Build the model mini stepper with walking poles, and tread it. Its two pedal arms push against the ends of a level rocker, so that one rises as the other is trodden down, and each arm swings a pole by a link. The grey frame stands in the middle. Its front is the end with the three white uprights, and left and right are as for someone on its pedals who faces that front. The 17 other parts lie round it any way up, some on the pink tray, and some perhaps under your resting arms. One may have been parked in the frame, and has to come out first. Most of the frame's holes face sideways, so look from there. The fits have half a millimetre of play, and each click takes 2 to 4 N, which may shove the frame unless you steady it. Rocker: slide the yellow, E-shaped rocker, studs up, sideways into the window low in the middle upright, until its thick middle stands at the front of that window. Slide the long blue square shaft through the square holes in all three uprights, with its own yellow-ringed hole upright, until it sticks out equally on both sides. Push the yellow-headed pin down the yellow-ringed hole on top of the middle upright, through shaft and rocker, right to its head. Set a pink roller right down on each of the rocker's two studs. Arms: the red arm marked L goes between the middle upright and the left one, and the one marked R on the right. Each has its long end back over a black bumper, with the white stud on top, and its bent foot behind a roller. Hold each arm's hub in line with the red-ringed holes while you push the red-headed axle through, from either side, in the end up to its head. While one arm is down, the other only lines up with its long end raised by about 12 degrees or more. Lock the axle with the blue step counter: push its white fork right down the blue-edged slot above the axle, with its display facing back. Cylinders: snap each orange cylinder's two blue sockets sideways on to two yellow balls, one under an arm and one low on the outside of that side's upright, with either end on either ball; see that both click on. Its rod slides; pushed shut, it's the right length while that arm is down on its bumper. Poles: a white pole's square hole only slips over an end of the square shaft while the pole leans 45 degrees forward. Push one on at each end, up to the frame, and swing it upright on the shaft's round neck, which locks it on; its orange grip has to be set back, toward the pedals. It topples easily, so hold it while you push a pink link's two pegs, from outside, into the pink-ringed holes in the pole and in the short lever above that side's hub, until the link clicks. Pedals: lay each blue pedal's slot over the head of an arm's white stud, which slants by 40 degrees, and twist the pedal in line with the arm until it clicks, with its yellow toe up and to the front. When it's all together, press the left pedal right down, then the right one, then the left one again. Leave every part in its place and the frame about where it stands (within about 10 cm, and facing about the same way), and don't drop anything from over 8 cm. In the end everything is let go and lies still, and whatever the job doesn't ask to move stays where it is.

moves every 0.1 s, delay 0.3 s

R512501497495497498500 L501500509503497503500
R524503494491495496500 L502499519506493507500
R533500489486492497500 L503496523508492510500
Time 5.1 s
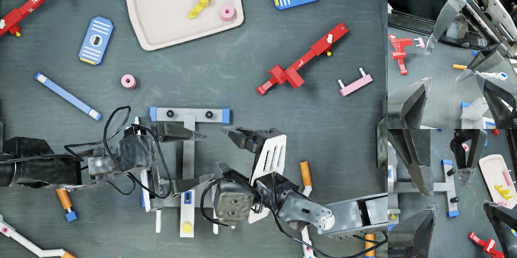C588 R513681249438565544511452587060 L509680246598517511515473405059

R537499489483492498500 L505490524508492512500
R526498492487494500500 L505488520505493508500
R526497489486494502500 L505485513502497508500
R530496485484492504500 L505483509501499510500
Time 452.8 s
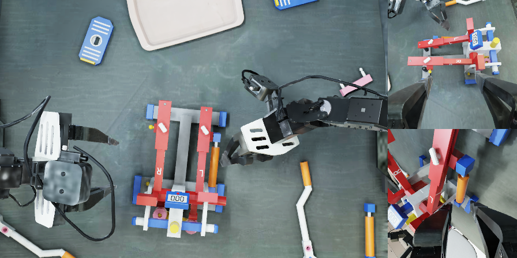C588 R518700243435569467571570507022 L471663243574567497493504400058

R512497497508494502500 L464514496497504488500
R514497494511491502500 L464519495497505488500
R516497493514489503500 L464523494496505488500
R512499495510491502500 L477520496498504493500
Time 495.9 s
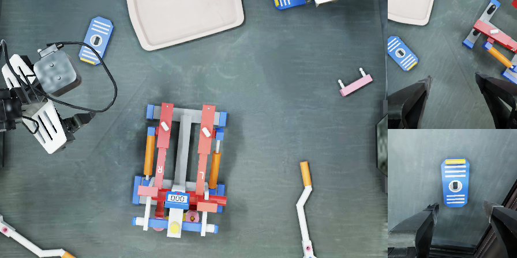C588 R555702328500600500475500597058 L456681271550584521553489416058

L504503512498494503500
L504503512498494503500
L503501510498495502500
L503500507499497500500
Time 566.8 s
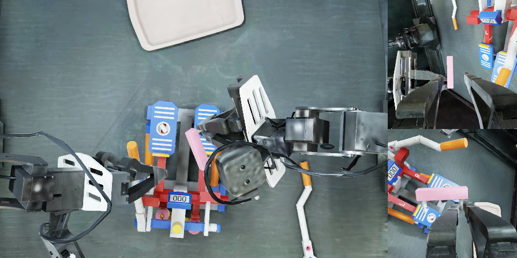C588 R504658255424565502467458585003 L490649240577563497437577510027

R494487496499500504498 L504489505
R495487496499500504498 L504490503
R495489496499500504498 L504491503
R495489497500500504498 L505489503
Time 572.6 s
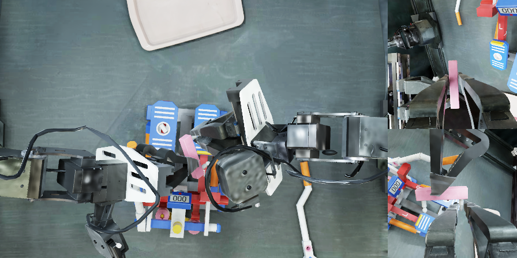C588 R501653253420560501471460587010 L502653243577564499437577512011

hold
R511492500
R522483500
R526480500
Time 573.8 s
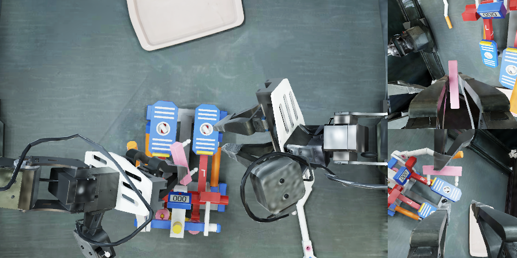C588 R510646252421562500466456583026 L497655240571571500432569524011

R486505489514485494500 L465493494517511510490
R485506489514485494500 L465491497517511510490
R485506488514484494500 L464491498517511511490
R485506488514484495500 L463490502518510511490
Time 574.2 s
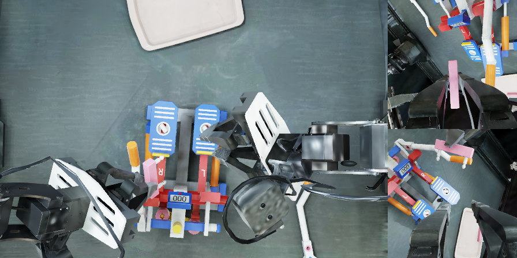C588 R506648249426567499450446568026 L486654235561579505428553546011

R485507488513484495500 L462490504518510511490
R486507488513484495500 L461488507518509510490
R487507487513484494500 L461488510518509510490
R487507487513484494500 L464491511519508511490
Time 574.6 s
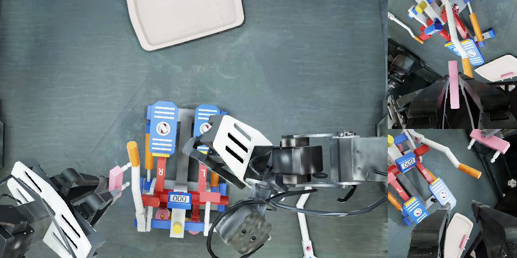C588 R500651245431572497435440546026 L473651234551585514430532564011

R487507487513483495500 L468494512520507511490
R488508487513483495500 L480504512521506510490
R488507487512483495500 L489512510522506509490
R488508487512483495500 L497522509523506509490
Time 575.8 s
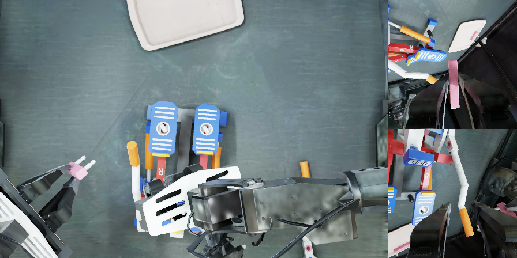C588 R487663233449586498418451470026 L459659240536570561448461576011

R496503492506490497500 L503518501523511504490
R498500495504494499500 L503516500523512504490
R501498497502497500500 L503515499523512504490
R501495498 L503515497523513504490
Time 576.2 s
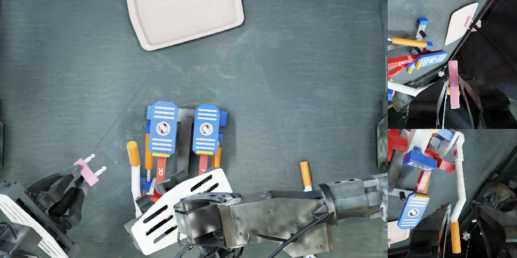C588 R485667229454589499423460451026 L460666239541555572459440569011

R501495499 L503513496522514503490
R502495499 L502513495521514503490
R502496500 L502512495521514503490
R502495499 L501511494520514503490
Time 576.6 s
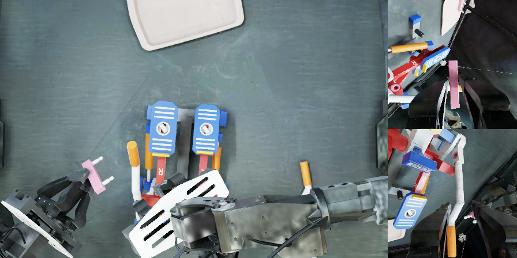C588 R484667229455589500424461448026 L462671238550540577470424558011

R502496499 L501511493520514503490
R501496500 L500512491520515503490
R501496500 L500512491520516503490
R501497499 L499513490520516503490
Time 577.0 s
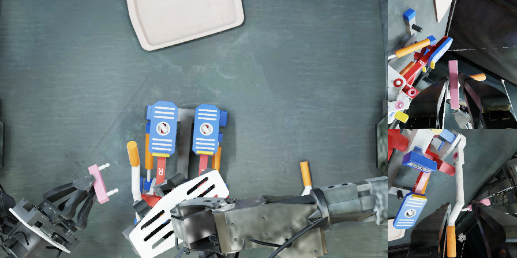C588 R484667228455589500424462447026 L463676235561525575481413545011

L499513489520517504490
L497513488520517504490
L496512489518515503490
L496510493515512503490
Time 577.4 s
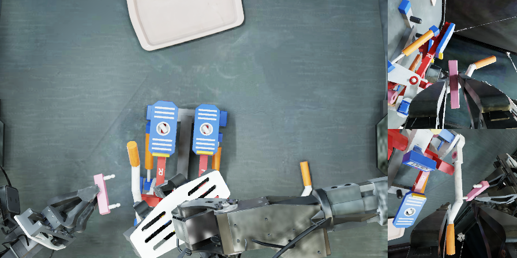C588 R484666228454589499425461447026 L464680230573513567490405530011

L496507495512510502490
L496506497511508502490
L496506497511508502490
L496505498510507502490
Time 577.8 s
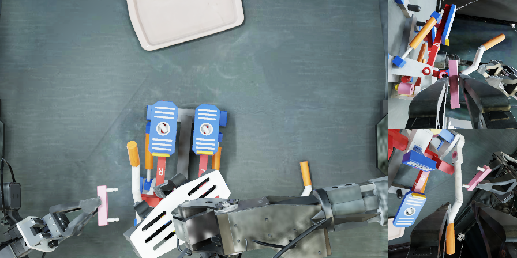C588 R484666228454589499425461447026 L463684226583506555496401516011

L495506499510507502490
L495506499510507502490
L495505500509506502490
L496503502507504501490
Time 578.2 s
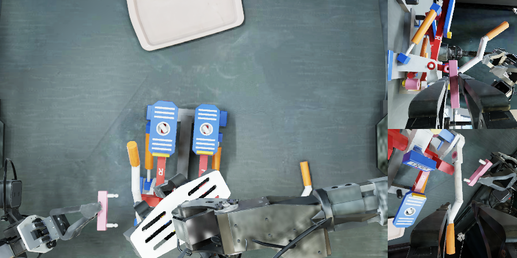C588 R484666228454589499425461447026 L463686224587504549499400509011

L497501503505502501490
L497500504505501501490
L497500504505501500490
L497500505504501501490
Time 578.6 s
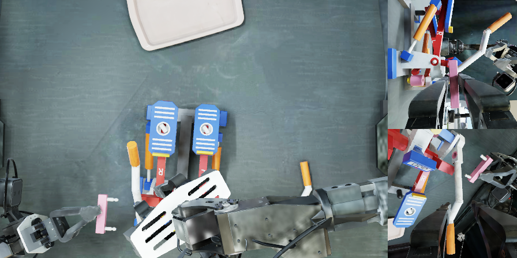C588 R484666228454589500425461447026 L463687222589502545500400505011

L497500504504501501490
L498499502
hold
hold
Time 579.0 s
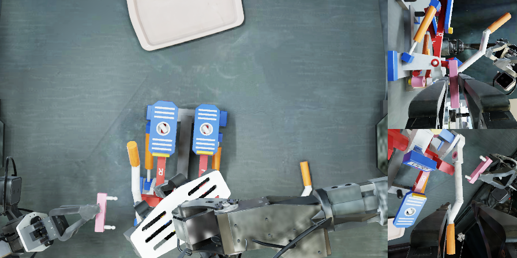C588 R484666228454589500425461447026 L462688223590502544501400502011

hold
hold
hold
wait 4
R494510499
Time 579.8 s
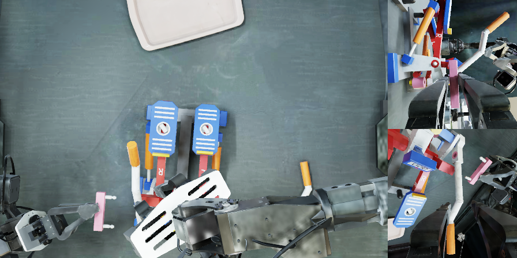C588 R484666228454589500425461447026 L462687223590501544501400501011

R491517499499501499500
R491519501
R491519501
R490516501
R490516500
R492513502
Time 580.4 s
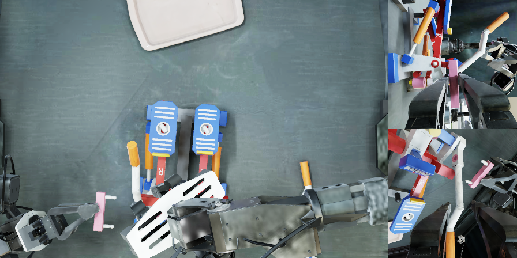C588 R483670228455589499424461447026 L462687223590501544501400501011

R492510502
R493510502
R493509503
R493509503
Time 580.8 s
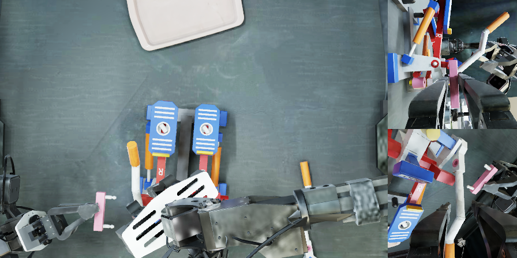C588 R481674227455589499424462447026 L462687223590501544501400501011

R493510503
R494507504
R495504504
R496502504
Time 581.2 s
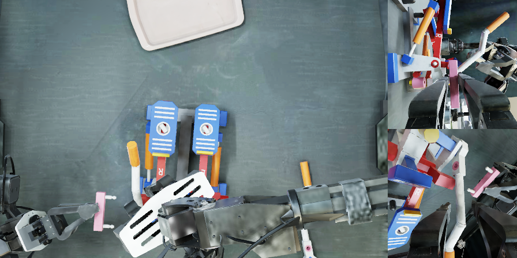C588 R480677227455589499425462447026 L462687223590501544501400501011

R496501504
R496502503
R496502503
R497502503500501500473
R499501501499501500473
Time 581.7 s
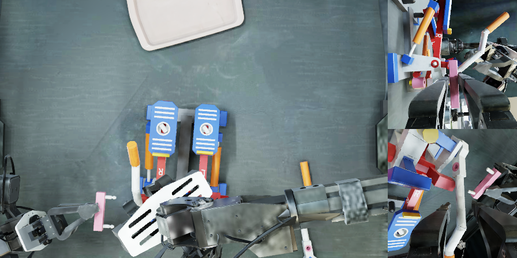C588 R479678227455589499425462447026 L462687223590501544501400501011

R500500502500500500486
R499500500500500500490
R500500500500500500490
R500500500500500500490
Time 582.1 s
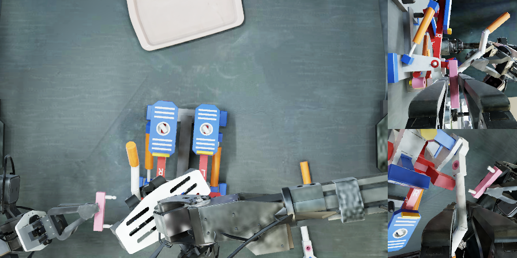C588 R478678228455589499424462447011 L462687223590501544501400501011

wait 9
R502499498504501502490
R504496495508502504490
R505494493511502504490
R506494490513500503490
R504493490514499501490
R503492488514498500490
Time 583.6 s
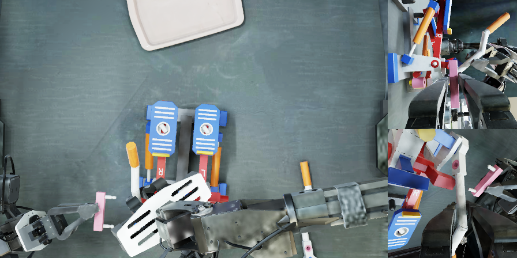C588 R478678227453588505423462448011 L462687223590501544501400501011

R502494487515499499490
R501495487515499498490
R501495487516498498490 L509500499
R501496487516499498490 L517500498
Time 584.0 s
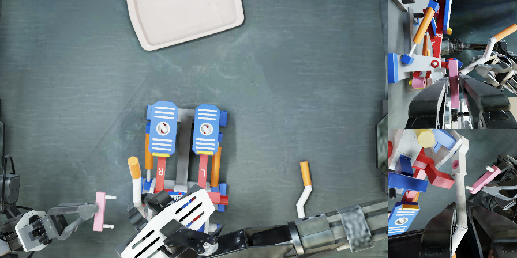C588 R479676225451585518424469444011 L462687223590501544501400501011

R501495486516499498490 L523501499
R501497486516499498490 L525501497
R502498489511499499490 L518501497
R502497490510499499490 L510501498
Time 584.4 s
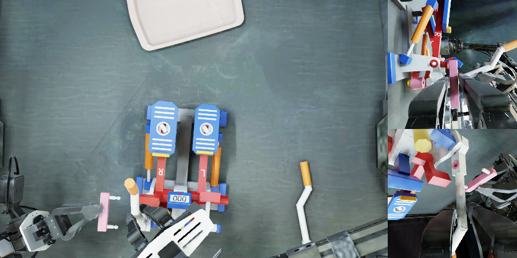C588 R479675222453582533423480439011 L464687223590501543501400500011

R502498489512499498490 L505501497
R501499486515498498490 L503501497
R501498486515498498490 L503502498
R502499488511498498490 L503501498
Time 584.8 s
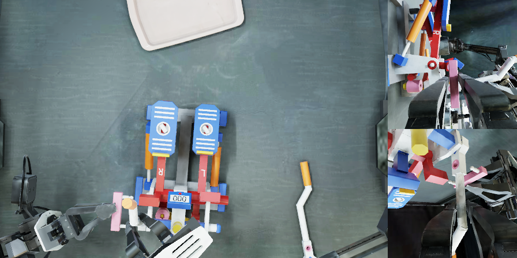C588 R478674219454577544423490437011 L469687223590501544501400500011

R502500489510499498490 L502501499
R502500489511499498490
R502501489511498498490
R502501489511498498490
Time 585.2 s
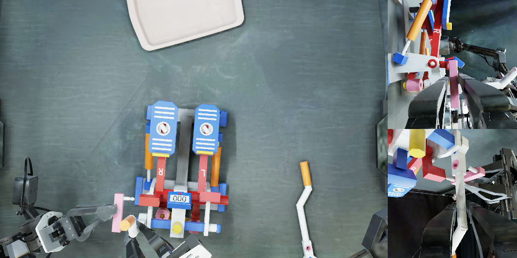C588 R478674216455570555423499437011 L470687223590501543501400500011

R502501489511498497490
R502502491508498498490
R503501493505499498490
R502501495502499498490
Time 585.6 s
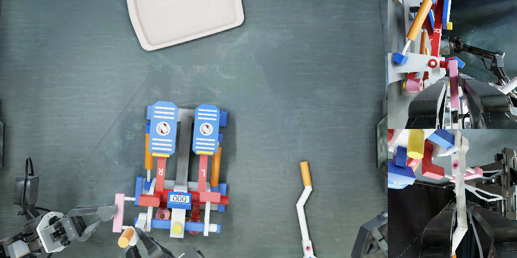C588 R478674214455564562423507437011 L470688223590501544501400500011

R503501495
R502501496
R503501496
R503501496
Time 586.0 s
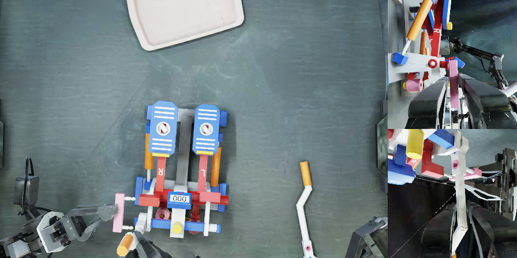C588 R478674213456561565423510438011 L470688223590501544501400500011

R502500496
R502501496
R502500497
R502500498
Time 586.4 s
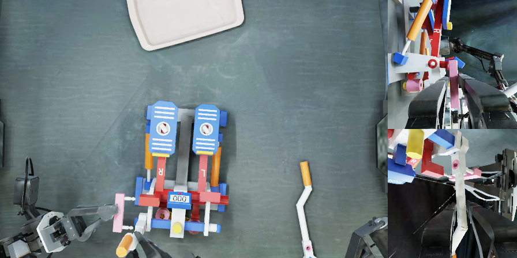C588 R478674213455561565423511437011 L470688223590501544501400500011

R502501497
R501500498
R501500498
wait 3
R500501499501499500490 L501500499501501500490
R500500498502499500490 L502500499
R499500497503500500490 L503501500502501500490
R499500498504500500490 L502501499503501500490
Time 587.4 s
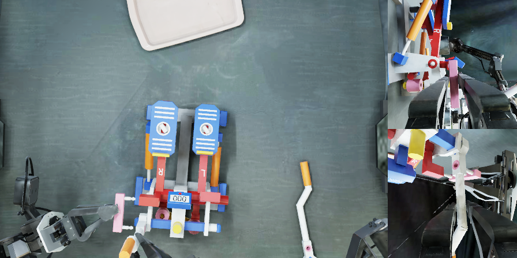C588 R478674212456561565424512437011 L470688223590501543501400500011

R499500498
hold
hold
hold
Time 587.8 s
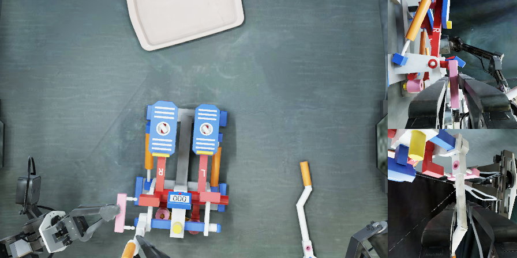C588 R479674211455559567424514437011 L471688223590501543502400498011

hold
hold
hold
hold
hold
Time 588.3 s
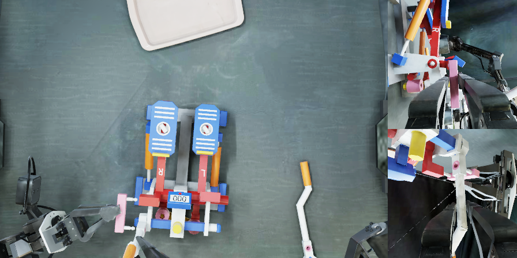C588 R479674211455558568424515437011 L471688223591500542501400497011

R499500502
hold
L502500499
L503501500
L505500500
L505500501
L505501500
L505501500
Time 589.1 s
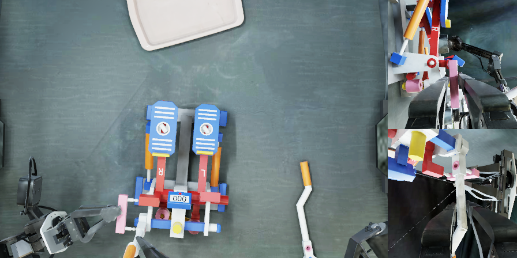C588 R479674211455558568424515437011 L471688222591500542501400497011

L504500499
L502500500
hold
hold
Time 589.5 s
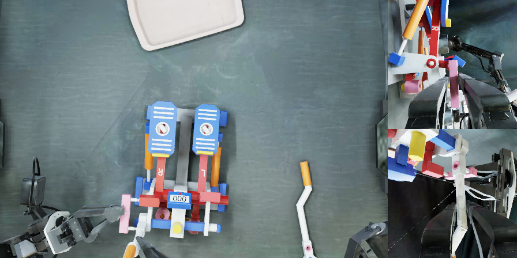C588 R479674211455558568424515437011 L473688222591500542501400497011

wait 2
L503500499
L505500500
L507500499
L507500498
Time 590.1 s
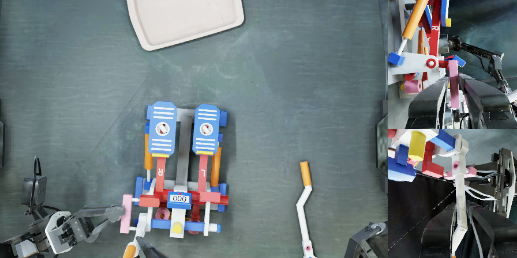C588 R479674211455558568424515437011 L473688222591500542501400497011

L507500497
L506499497
L507499497
L507498496
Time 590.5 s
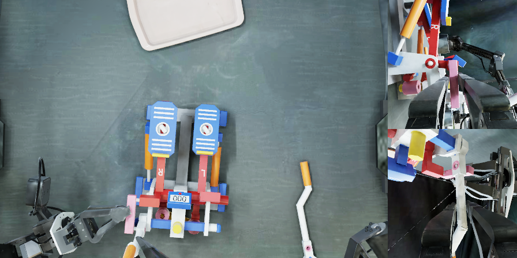C588 R479674211455558568424515437011 L475688222590500543501400497011

L505499496
L505498496
L504498496
L504498496
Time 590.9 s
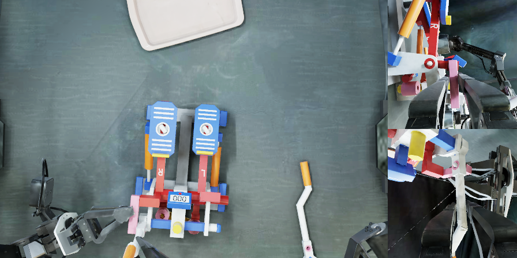C588 R479674211455558568424515437011 L476688222590500543502400497011

L504499497
L504498496
L504498497
L504498497
L504498497
L504499496
L504498497
L504498497
L503499497
L504499497
L503498497
R500500500500500500514 L502499498
R500499500500500500509 L500501500500500500490
R500501501500500500506 L500501500500500500514
R501496502 L500501499500501500507
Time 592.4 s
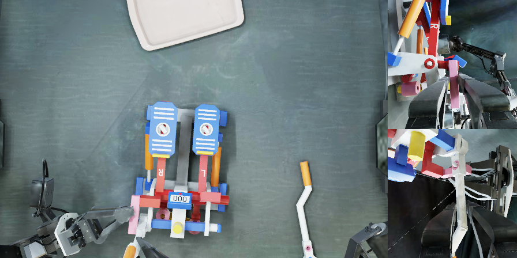C588 R479674210455559568424515437011 L477688222590500543502400497011

R501496502
R501496501
R501496502
R501497501
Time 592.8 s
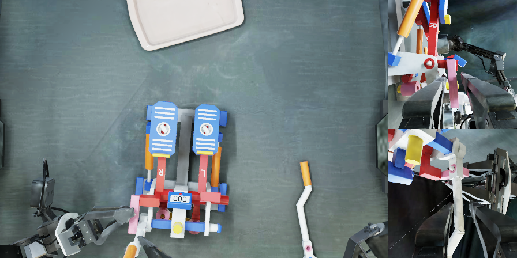C588 R478675210455559567425515436019 L477688222590500543502400496018

R501497501
R501496500
R500496500
R506489491
R512481482
R513481477498501502512 L488500495
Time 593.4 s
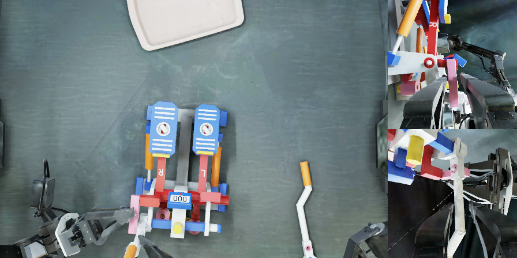C588 R479675210455559568424516436019 L477688222590500543502400497017

R513483476497500503512 L476500490
R510491482495502504507 L473499488499500500500
R507497489493504505500 L476497489498499499500
R506500493491505507500 L486495500497496498500
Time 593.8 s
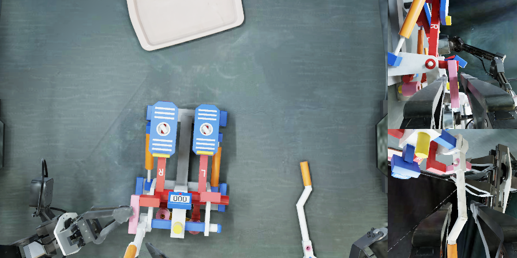C588 R482671207456559568423515438027 L475688222590500544502400497017

R506502494490506507500 L493494505495495498500
R508506493489507508500 L497492512492492497500
R510508493488509508500 L498490515490490496500
R511509492486510509500 L499488521487486495500
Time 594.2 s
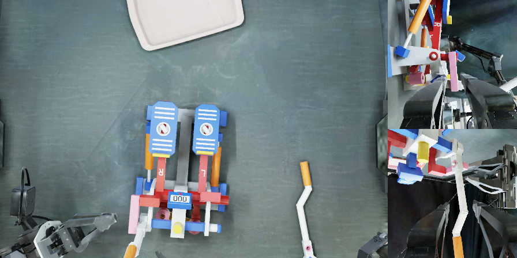C588 R485670204456561566418504442030 L468688219589501545502400499017

R512509491485510509500 L500486524485484494500
R513508491485511510500 L500487525484483494500
R514510491485512510500 L499488525484483494500
R515510491485513509500 L497489524484482493500
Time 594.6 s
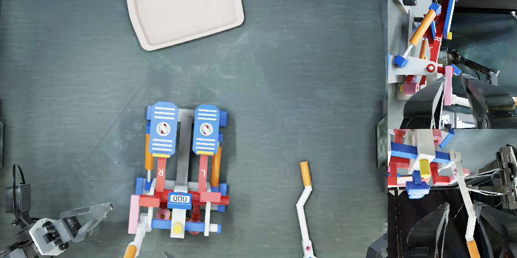C588 R487672204458566562412486454030 L467686225583503556497401510017

R515510491485513508500 L497489522484483493500
R515510491485513508500 L496490521484483493500
R515511491485514508500 L495490521484483493500
R516510490485514508500 L493491520484482492500
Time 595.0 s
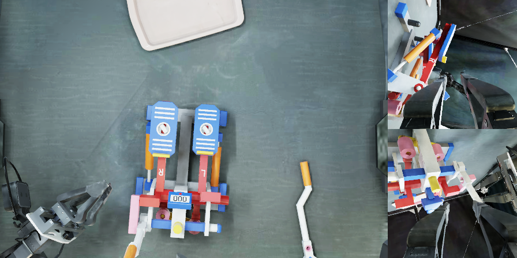C588 R492675202459571557409468474030 L466683234570509571487404526017

R516511491486515508500 L493492519484482492500
R517510491486515507500 L492492518485483492500
R517510491486515507500 L492493517485483492500
R518511492487515506500 L492493515485483492500
